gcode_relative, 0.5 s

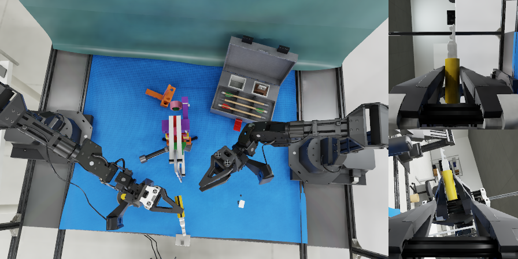R -154 -52 317, -77 62 11, 19 6 98, 44. L -220 8 317, -38 -92 -3, 0 3 -100, 17. Camera -195 -21 1047, 25 1 -97, 8 -100 1

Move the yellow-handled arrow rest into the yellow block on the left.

T1 G91 G1 X28.5 Y2.5 Z-15.5 A-9.3 B11.5 C-7.4 S51.9
T2 G91 G1 X28.4 Y34.1 Z-20.9 A-2.4 B0.9 C14.3 S0.0
